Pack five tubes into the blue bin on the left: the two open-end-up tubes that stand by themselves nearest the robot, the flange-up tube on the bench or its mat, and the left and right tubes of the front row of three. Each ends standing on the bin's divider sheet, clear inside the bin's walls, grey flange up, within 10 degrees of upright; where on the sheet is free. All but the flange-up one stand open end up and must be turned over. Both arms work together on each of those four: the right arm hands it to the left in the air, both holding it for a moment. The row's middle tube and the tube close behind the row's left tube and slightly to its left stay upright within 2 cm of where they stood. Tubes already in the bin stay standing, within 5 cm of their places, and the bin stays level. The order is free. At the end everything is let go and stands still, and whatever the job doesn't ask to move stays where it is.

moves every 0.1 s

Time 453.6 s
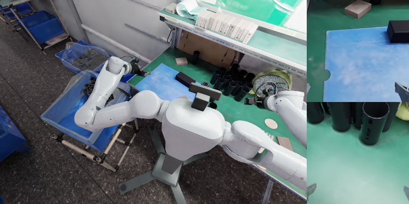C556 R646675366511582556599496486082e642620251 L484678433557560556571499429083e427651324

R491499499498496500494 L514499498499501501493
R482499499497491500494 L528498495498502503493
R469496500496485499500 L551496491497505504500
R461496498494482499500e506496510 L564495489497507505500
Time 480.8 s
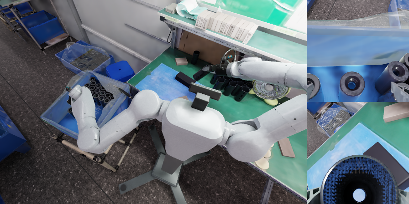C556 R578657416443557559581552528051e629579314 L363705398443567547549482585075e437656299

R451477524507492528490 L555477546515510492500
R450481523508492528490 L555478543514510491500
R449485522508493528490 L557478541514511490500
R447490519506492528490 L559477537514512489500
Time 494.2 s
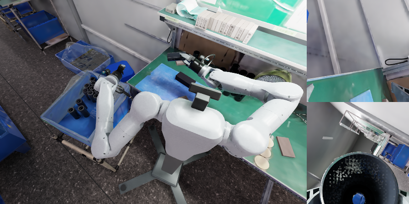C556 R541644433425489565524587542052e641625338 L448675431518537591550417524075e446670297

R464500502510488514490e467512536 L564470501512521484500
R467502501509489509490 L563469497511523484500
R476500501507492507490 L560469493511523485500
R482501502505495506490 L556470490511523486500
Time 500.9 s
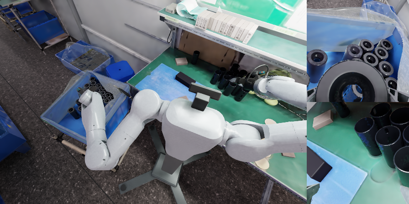C556 R630668398479568571593536494076e638584287 L384696391446560559554471579052e450655281

R547510476492508481500e487489489 L456522445487487512490
R545512480492509483500 L457528445486488510490
R543515483492508484500 L458533448485489507490e503508501
R536519490493506486500 L464541461485491500490e495513511
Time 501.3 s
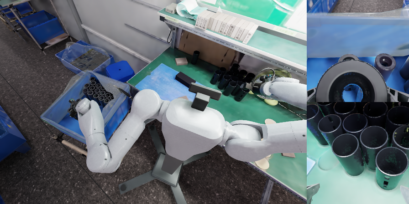C556 R648674391504577564597511480076e635580286 L367708370431563537543495590052e451655281

R532523495494505488500 L471546476488494493490
R522523502496503492500 L479549493490498488490
R514522507498502496500 L485551501491499485490
R507518509 L490545506494500487490
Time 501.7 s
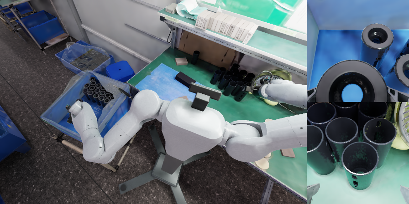C556 R656682392515578560597500475076e636581293 L359728366442578525539500592052e443658290

R503515508 L492539505496500490490
R501508505 L494533502497500493490
R501504501 L496528502497500496490
L498520501498500497490
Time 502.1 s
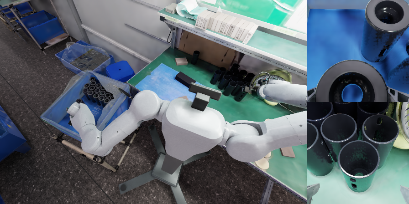C556 R657685393515579560597500475076e637582297 L357741367450584522539499592052e439661298

L499514502
L499506501
L499502501
hold
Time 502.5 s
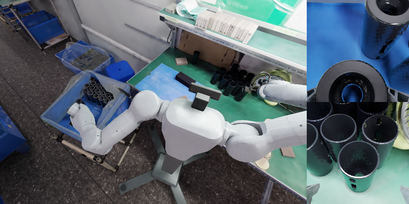C556 R657685393515579560597500475076e638583297 L357743367451584522539499592052e439661300

hold
hold
hold
R502511509 L500500500499500500516
R504523518 L500500500499500500516
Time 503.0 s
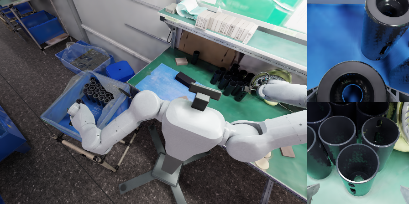C556 R657685395515578560597500475076e638583298 L357743367451584521539500592054e438661300

R504530521 L500500500500500500512
R503532521
R502525517
R501519511
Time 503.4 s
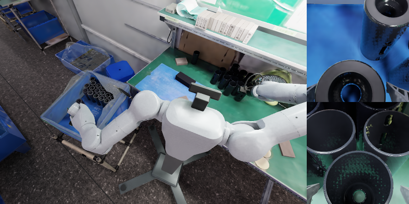C556 R659697403515578560597500475076e642590310 L357743368451584521539500592066e438661300

R501509506499500500460
R500503502499500500460
R499500501500500500472
R498499501500500500484
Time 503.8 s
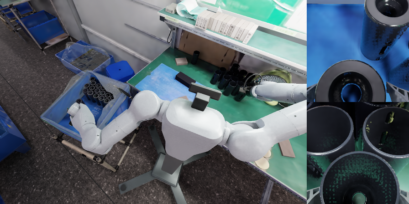C556 R660699404515579560597500475052e642592312 L357743368451584521539500592066e438661300

R498499501500500500484
R498499501500500500484
R499500500
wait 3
R499489497 L500487500
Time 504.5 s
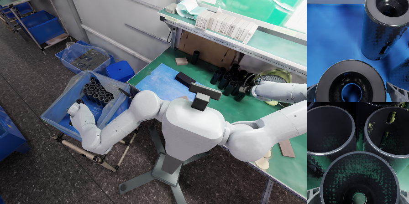C556 R659698404515579559597500475052e641591311 L357743367451585521539500592066e439661299

R498479493 L500474500
R496460489 L501454500502500504510
R494448485501499501490 L503442499503500508510
R482437493504497505490 L507444499506501512506
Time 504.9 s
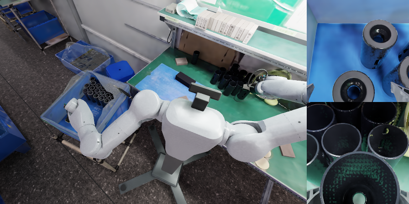C556 R656683399512580559597502476052e638584301 L358725367445580523539500592075e441657292

R471435498506496509490 L510451501508502515500
R457442509509494514490 L523460512510503510500
R448451517510492517490 L533462526513506505500
R440463524510490520490 L541465542516509499500
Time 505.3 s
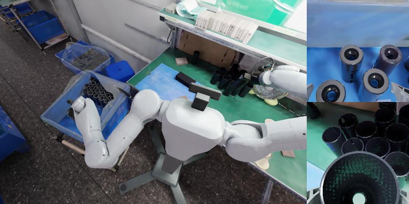C556 R640664402494575566597521485052e635580290 L366710372437569536543493590075e448657284

R438471528511490521490 L545470549516510495500e509512498
R438479528510490522490e516517513 L548472554516511492500e503513504
R436483528510489522490 L550474554516511490500
R435486527510489523490 L551474551515512490500
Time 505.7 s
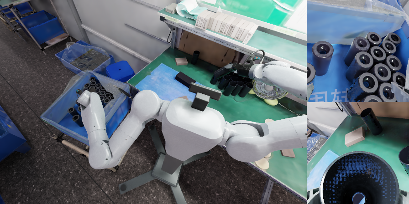C556 R610651415458554573584554508052e640586296 L387699395454564561554465577075e450661284

R434489525509490523490 L554474549515513489500
R433492522509490523490 L557472545515514488500
R431495520509489522490 L559471541514515487500e495501506
R431498518508489522490 L561471536514515486500e495499505
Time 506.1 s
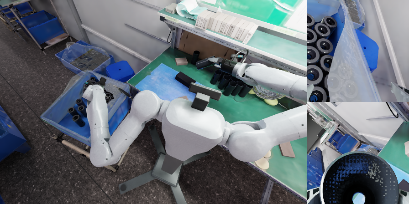C556 R582645423434525571559575529052e642593312 L411688413480555581558440556075e449665288

R428499517508489522490 L562472532513515486500
R427502515508488521490 L565473527512516485500
R426504513508488521490e490546558 L567472525512517485500
R429505512507489521490e485551556 L568470520512518484500
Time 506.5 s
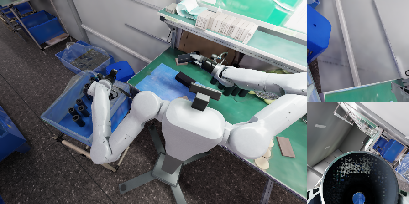C556 R557643429422497563533583545052e640604331 L433679423506543590554423534075e448667290

R433504511507490521490 L570469516512520484500
R442504510506491517490 L569469510512522484500
R449504507505492514490 L569468507512523484500
R463502506503495510490 L567468501512524485500e490501516
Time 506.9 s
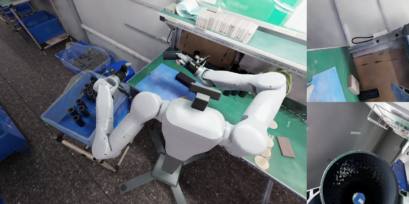C556 R532643433419470550504583556052e628622349 L465664428546518587537407500075e447671297

R472502505502496508490 L566468496511525485500e487498518
R486501503502498504490 L562473493509524487500
R495502501 L559473492510523487500
L550476493509520489500e487499525
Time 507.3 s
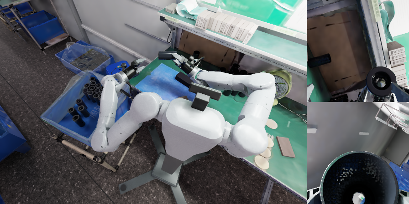C556 R527643433419465547498582557052e624627353 L490652425574495568514404477075e443673305

L542480494507517491500e484493524
L531488495504513494500
L523490497504510496500
L512494499502505498500e493495510
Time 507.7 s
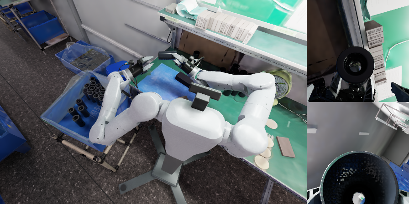C556 R527643433419465547498582557052e624627353 L501647423582484554502405470075e439672312

L505498500e494493503
hold
hold
hold
L509497505
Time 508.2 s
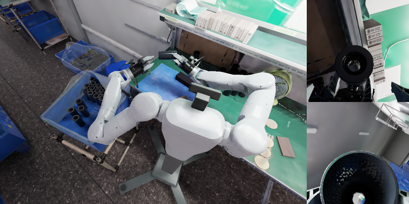C556 R527643433419465547498582558052e624627353 L502646424583484554501405470075e438670314

L517496510
L525494513
L528493515e490492526
L527493513e491492525
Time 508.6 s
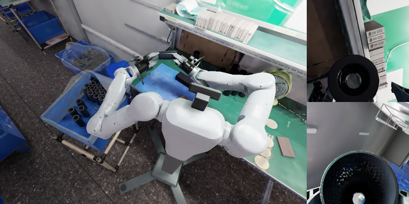C556 R527643433419465547498582558052e624627353 L511644430583484554501405470075e435668321

L523495510
L516496508
L512497506
L506499503500500499460
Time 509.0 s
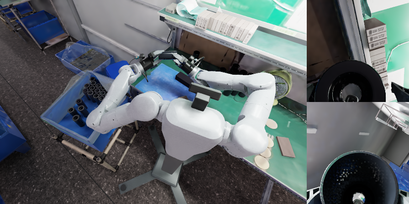C556 R527643433419465547498582558052e624627353 L517643433583484553501405469075e433667327

L502499501500500499460
L500499501500500500472
L500499501501500500483
L500499500501500500483
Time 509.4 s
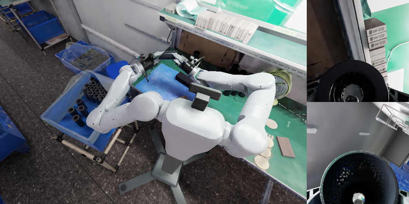C556 R527643433419465547498582558052e624627353 L517643433583483553501405469052e433667328

L500499500500500500483
hold
hold
hold
hold
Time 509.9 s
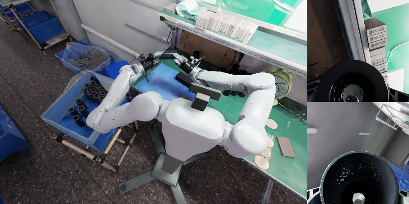C556 R527643433419465547498582558052e624627353 L517643433583484553501405470052e433667328

R500501500500500500526
R500501500500500500526
R500500500500500500519
hold
